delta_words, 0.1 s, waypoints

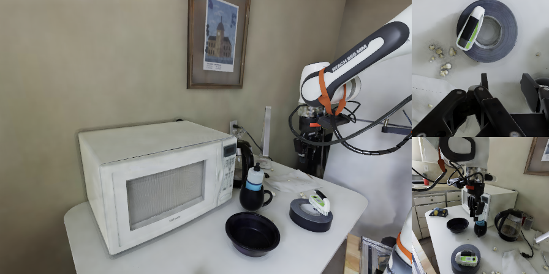R 402 283 719, 10 100 0, -86 9 -50, 45. Camera 544, 1 28 96, 100 -4 0

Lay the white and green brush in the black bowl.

R right 55 down 58 near 9 tipaway 1 cw 19 tipleft 5 open 1
